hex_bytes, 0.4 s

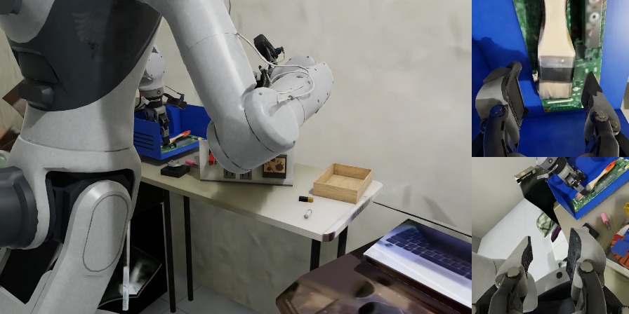R -18 174 1054, -69 17 70, 62 64 46, 37. L -250 384 1321, 9 99 10, 72 0 -69, 57. Camera 445, 0 32 95, 100 0 0

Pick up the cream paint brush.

800800800800800800B307F37F9884800800800871
